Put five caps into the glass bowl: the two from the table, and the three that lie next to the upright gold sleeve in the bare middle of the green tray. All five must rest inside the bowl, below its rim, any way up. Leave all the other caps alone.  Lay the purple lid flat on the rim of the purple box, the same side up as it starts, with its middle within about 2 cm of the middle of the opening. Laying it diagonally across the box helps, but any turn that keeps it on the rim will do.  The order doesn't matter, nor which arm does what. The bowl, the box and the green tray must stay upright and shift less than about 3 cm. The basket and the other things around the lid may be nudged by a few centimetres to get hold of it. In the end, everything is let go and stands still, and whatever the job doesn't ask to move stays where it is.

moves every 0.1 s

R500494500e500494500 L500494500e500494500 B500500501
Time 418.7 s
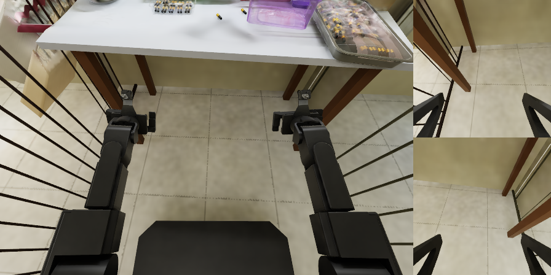C560 R573624347508553585599488499099e579601229 L438625347490553584599515502100e433601229

R499483502e500486501 L501489499e499486499
R499476502e500480501 L501482499e499480499
R499471501e500474501 L500476499e500474499
R499466502e500469501 L500471499e500469499
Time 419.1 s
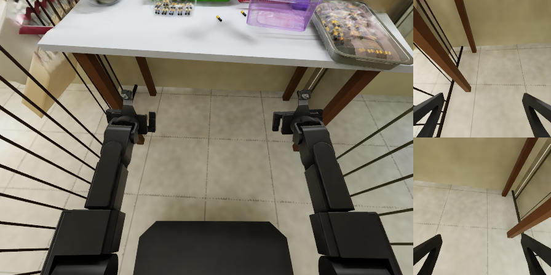C560 R576627353508553584599488498099e582605235 L442628354491553584599515502100e436605236

R499463502e500466501 L501467499e499465499
R498460501e499462501 L501463499e500462499
R498457502e498458500 L500459500e500458499
R498455503e498454500 L499459500e500454499
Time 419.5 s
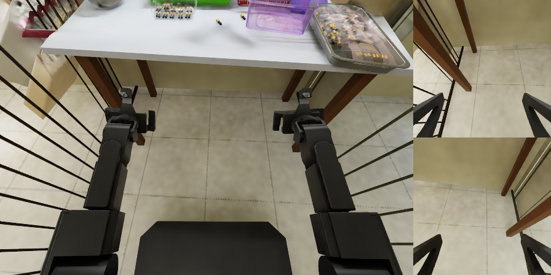C560 R572631352509554584599488497099e578609235 L438631354491554584599514501100e431609237

R498455502e498450500 L499459500e500450499
R498455502e498446499 L499459500e501446498
R498455502e497443499 L500459500e502443498
R498456502e495439498 L499459501e503439498
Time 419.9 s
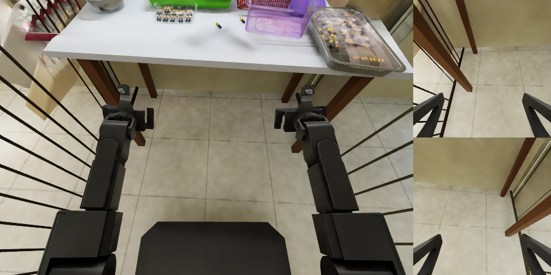C560 R571626352509555583599488498099e579608235 L437625352490554583599514503100e430608236

R498455503e494436498 L499458501e504435498
R498461503e493439498 L499465501e506439498
R497467504e492442498 L500470502e507442498
R498465503e492438498 L500469502e508438498
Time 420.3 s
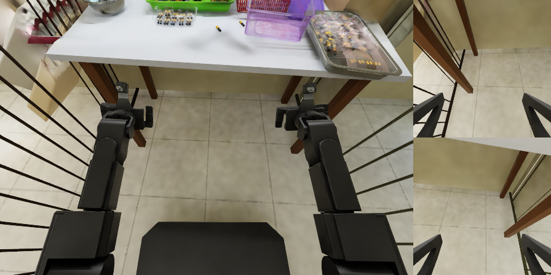C559 R572617351509554584599488498099e579601234 L437617352490554584599515502100e430601235

R498469503e492441498 L500473501e508441498
R498464503e492437498 L500469501e508437498
R498468503e492440498 L500472501e508440498
R498463503e492436498 L500467502e508436498
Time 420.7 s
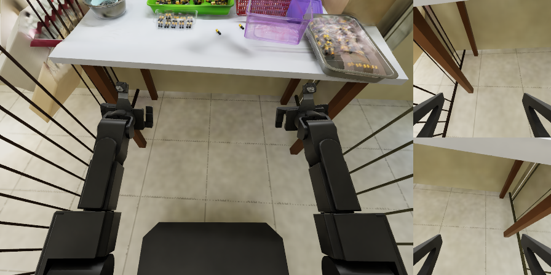C560 R573621348509555583599488498099e581605232 L438621349490554584599515502100e431605232

R498466503e492439498 L500471501e508439498
R497468504e492442498 L500473502e508442498
R498466503e492438498 L500469502e508438498
R498469503e492441498 L500473501e507441498
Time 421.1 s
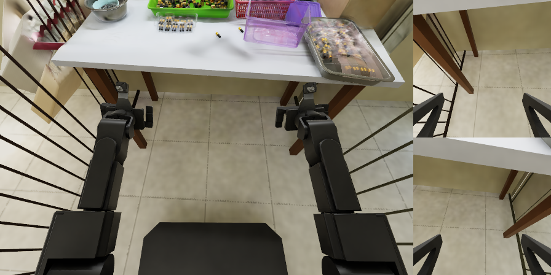C560 R573619352508554584599488498099e582603235 L439619352490554584599515503100e432603235

R498465503e492437498 L500468501e508437498
R498468503e492440498 L500472501e508440498
R498464503e492436498 L500467502e508436498
R498467503e492439498 L499471501e507439498
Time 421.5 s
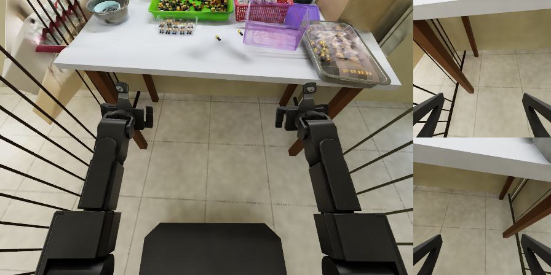C560 R569623349509555583599488498099e577607233 L435623350490554583599515502100e427607234

R498469504e492442498 L500473502e508442498
R498466503e491438498 L500470502e508438498
R498469503e492441498 L499473501e508441498
R498465503e492437498 L500468501e508437498
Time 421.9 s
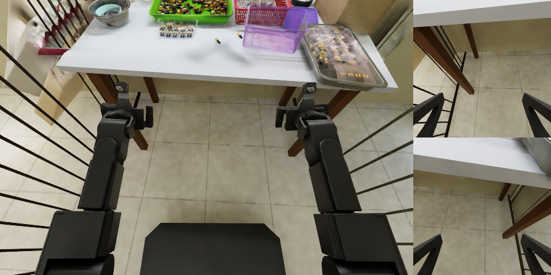C560 R574622348509554584599488498099e582606232 L439622349490554584599515503100e432606232

R498468503e492440498 L499472501e508440498
R498464503e491436498 L500468502e508436498
R498467503e491439498 L499471501e508439498
R499469504e491442498 L500473502e508442498
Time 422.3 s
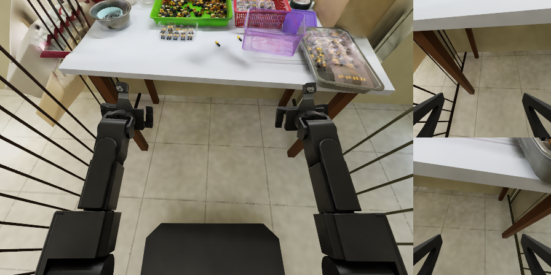C560 R574622350509554583599488498099e582606233 L440622351490554584599515503100e433606234

R499466503e492438498 L499470501e508438498
R498469503e492441498 L499473501e508441498
R498464503e491437498 L499469501e508437498
R499468503e492440498 L500472501e508440498
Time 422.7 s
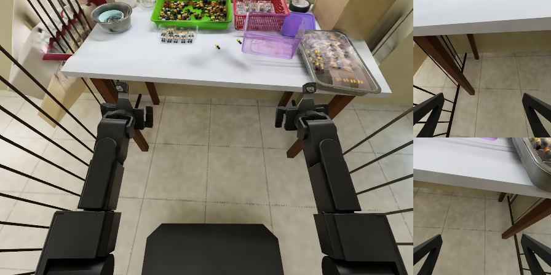C560 R575622347509554583599488497099e583606230 L441622348490554584599515502100e433606232

R499464503e491436498 L500468501e508436498
R499467503e492439498 L499471501e508439498
R499469504e491442498 L500473502e508442498
R499466503e491438498 L499470502e508438498
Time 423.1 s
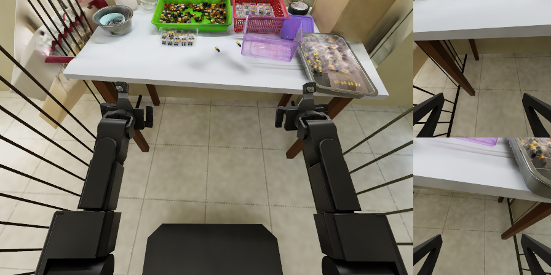C560 R575621350508554584599488498099e584605233 L441621350490553584599515503100e434605233

R499469503e492441498 L499473501e507441498
R498464503e492437498 L499468501e508437498
R499468503e491440498 L500472501e508440498
R498464503e491436498 L499468502e508436498
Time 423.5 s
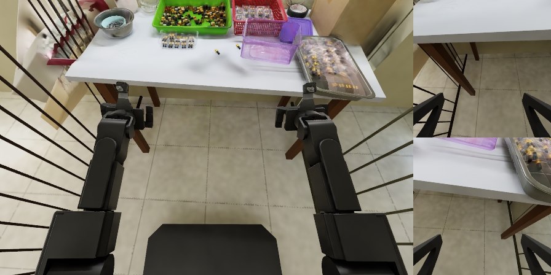C560 R575621349508555583599488498099e584604232 L441620349490554584599515503100e434604233

R499467503e492439498 L499471501e508439498
R499469504e491442498 L499474502e508442498
R498466503e491438498 L499470501e508438498
R499469503e492441498 L500473501e508441498
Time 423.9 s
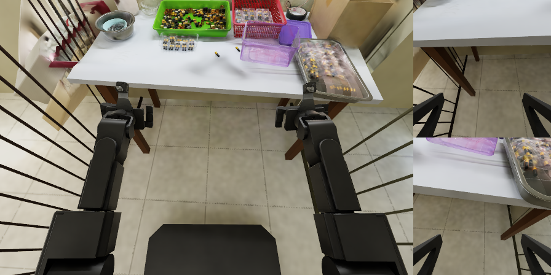C560 R573622348508554584599488498099e581606231 L439622348490554584599515503100e432606232

R499465503e492437498 L500469501e508437498
R499468503e491440498 L499472501e507440498
R498464503e491436498 L500468501e508436498
R499467503e491439498 L500471501e508439498
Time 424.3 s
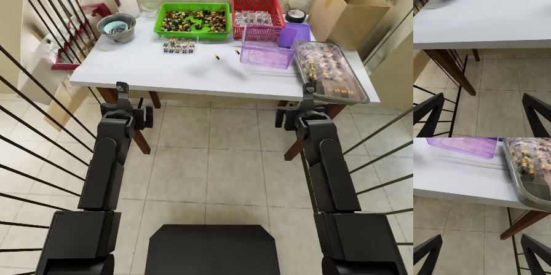C560 R572621350509555583599488498099e580605233 L438621351490554583599515502100e431604234

R498470504e491442498 L500473502e508442498
R499466503e491438498 L500470502e508438498
R499469503e492441498 L499473501e508441498
R499464503e492437498 L500469501e508437498
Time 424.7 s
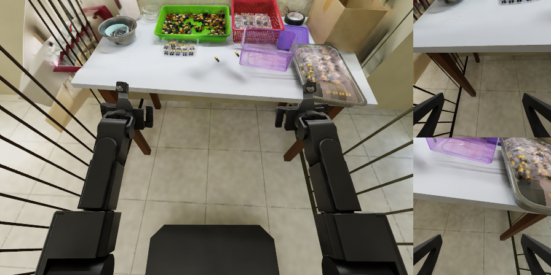C560 R571621349509554584599488497099e578605233 L437621351491554584599515502100e429605234

R499468503e492440498 L499472501e508440498
R498464503e491436498 L500468501e508436498
R499467503e491439498 L499471501e508439498
R498470504e491442498 L500474502e508442498
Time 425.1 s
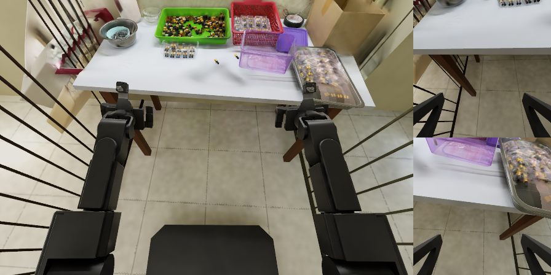C560 R574622349508554584599488498099e582606233 L439621350490554584599515503100e432606233

R499468503e492440498 L499472502e508440498
R499471502e492443498 L499475501e508443498
R498473503e491446498 L500478501e508446498
R499477502e492449498 L500481500e508449498
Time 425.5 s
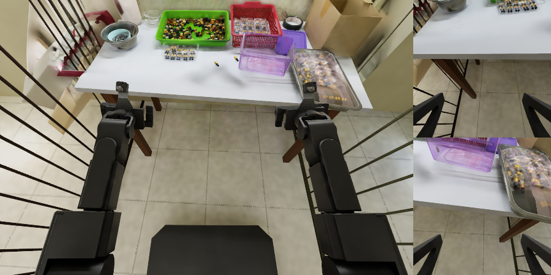C560 R572624346509553585599488497099e579609229 L438624348491552585599515501100e430609231

R498479502e492452498 L500484500e507452498
R499482501e493455498 L500486499e507455498
R499482501e493458498 L501486499e507458498
R500482500e494461498 L501486499e507461498
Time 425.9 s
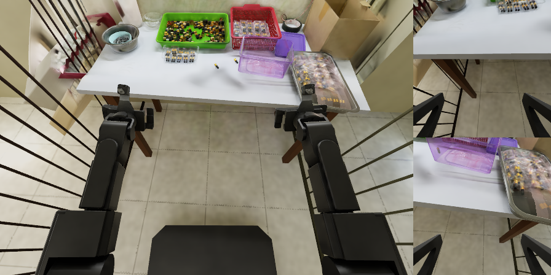C560 R573623349508553585599488499099e581606232 L438624350490553584599515502100e432605232

R500483500e494464498 L502485499e507464498
R499483500e494467498 L502485499e506467498
R498484500e495469499 L500483500e505469499
R500483500e496472499 L499483500e503472499
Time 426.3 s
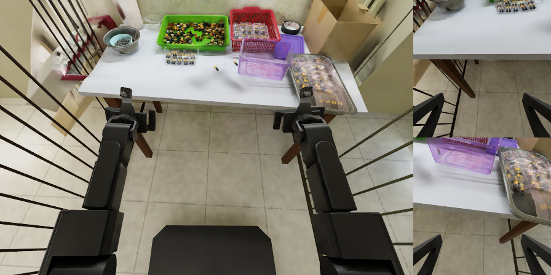C559 R566627351508552585599488498099e574607233 L433628351491553584599514502100e426607234

R500484500e497474499 L499483500e502474499
R500483500e498477500 L500483500e502477500
R500483500e499480500 L500483500e501480500
R500484500e500483500 L500485500e501483500
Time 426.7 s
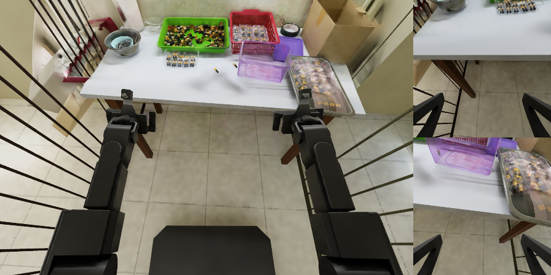C560 R577629348508553585599488499099e584607230 L443630348491553584599514502100e437607231

R500487500e500486500 L500487500e501486500
R500490500e500489500 L500490501e500489500
R500492501 L500493501
R499495501 L501495501
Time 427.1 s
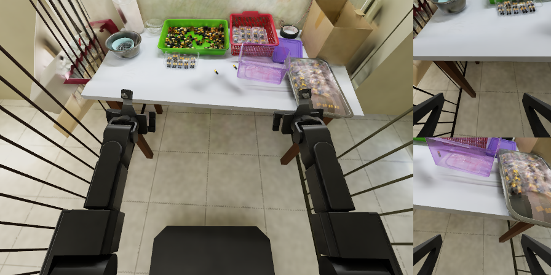C559 R571629352508553584599488498099e577607234 L436630353491554584599514501100e430607235

R500497501 L501498500
R499498501 L500498501
R500497501 L500497501
R499497501 L501497501
R500498501 L500498500
L499497501
L499498501
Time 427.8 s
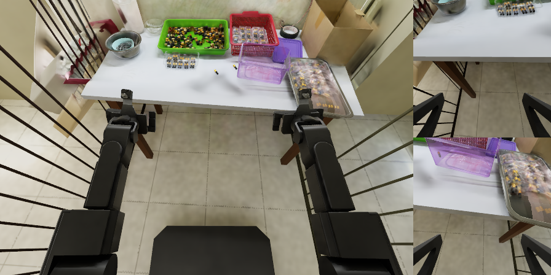C559 R571629352508553584599488498099e577607234 L437630353491554584599514501100e430607235

L499498500
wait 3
R503496490499500501460 L509495495498503499500
R506492480497500501460 L518492489495505499500
R511485467497501502460 L528486481493508498500
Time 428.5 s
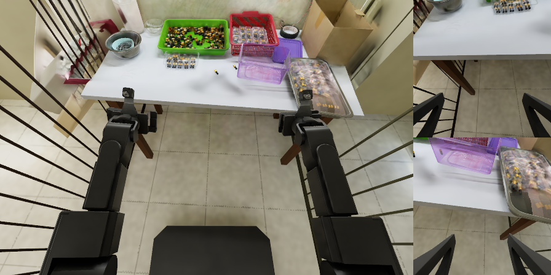C559 R570628347507556582599490498058e577607230 L440628350495558581599513497100e430607235

R517481459496501502460 L538485476491511497500
R521475451496501501471 L545480471490514497500
R521471448496501501487 L550476469488515496500
R521470445496501502500 L547476471490514497500
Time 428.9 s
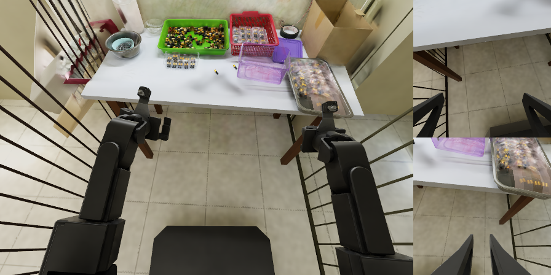C559 R577622328505565576600494498020e583605214 L456622339510573568597507477100e430607233

R522469445496501502500 L543477475492513497500
R522469445496501501500 L537484479493510496500
R521470445496500501500 L531485485495508496500
R518473450496500501500 L518491492497504498500
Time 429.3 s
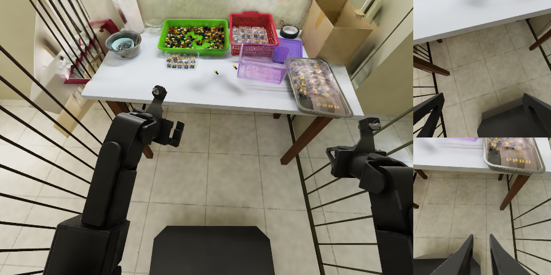C559 R584614305502572570600500497020e589598196 L468618330521579557594501465100e432608233

R518475455496501499500 L509495498
R513479466497501500500 L505498500
R510482472498500500500 L504498500
R507488485 L504498499
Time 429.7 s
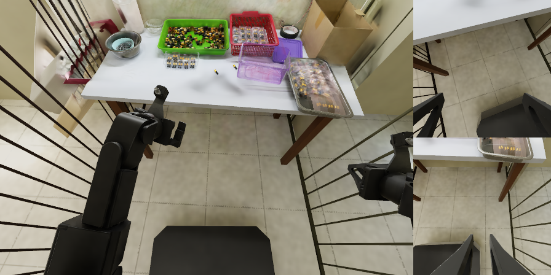C559 R589608293502575566600501496020e592591185 L469617330521579557593501464100e432608233

R504493494 L504498500
R501496500 L504498500
R501496500 L503499500
R501496500
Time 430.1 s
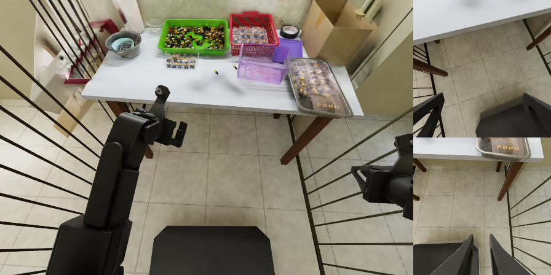C559 R589608292502575566600500496020e593590184 L470617330522579557593500464100e433608233

R501496500 Le495498500
R501496500 Le495498500
R500497500 L498499500
L496499501
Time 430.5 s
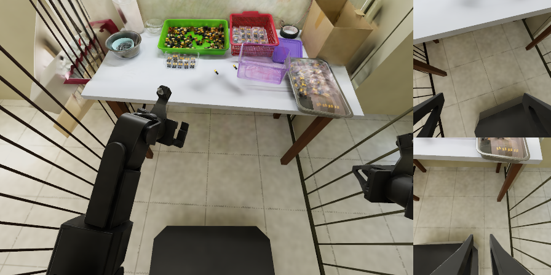C559 R590607292503575566600500496020e593590184 L471617330522579557593500464100e433608234

L496498501
L496499501
L497499501
hold
hold
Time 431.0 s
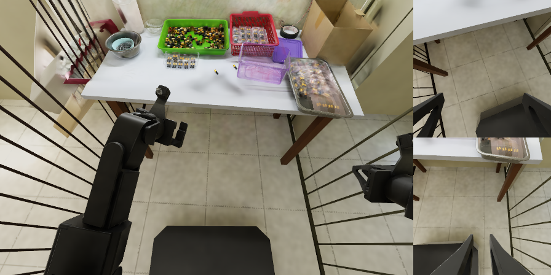C559 R590607292503575566600500496020e593590184 L470617330522579557593501464100e432608234

B505500500
B510500500
B515500500
B519500500
B520500500
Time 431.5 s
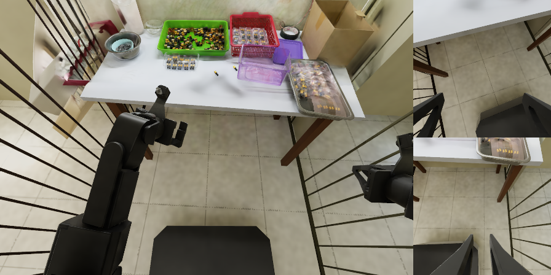C559 R592607291503575566600500496020e596591183 L473618329522579557593501464100e435608233

B520500500
B520500500
B520500500
B521500500
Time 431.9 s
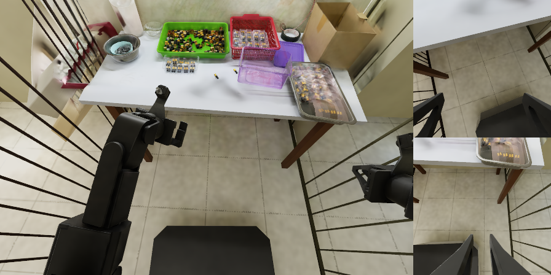C559 R590608292502575566600500497020e594591184 L470618329521579557593501464100e433609233

B521500500
B521500500
B521500500
B520501500
